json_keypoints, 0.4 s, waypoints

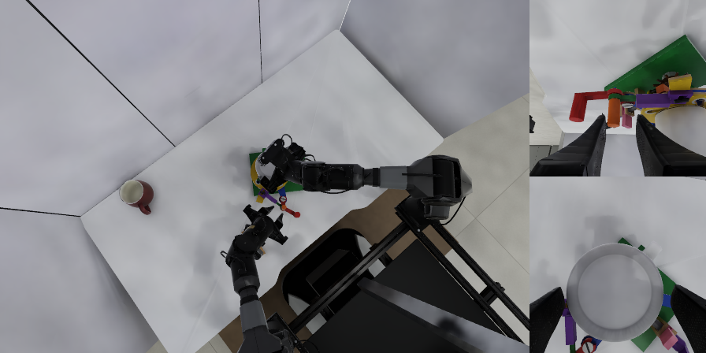R 377 -9 188, 49 10 -86, 19 -98 0, 100. L 269 76 140, 11 -62 -77, 98 18 0, 28. Camera 240 140 1022, 15 -12 -98, -63 -78 0
{"right": {"points": [318.1, -20.3, 292.2, 365.8, 50.1, 188.6, 388.6, -67.2, 188.2]}, "left": {"points": [255.7, 151.2, 232.9, 293.0, 80.5, 140.2, 246.0, 72.1, 140.0]}}

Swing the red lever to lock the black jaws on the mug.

{"right": {"points": [311.2, -36.4, 326.2, 361.2, 39.8, 227.7, 370.3, -78.8, 213.5]}, "left": {"points": [250.8, 120.3, 258.7, 272.2, 48.3, 164.1, 245.9, 53.2, 158.4]}}
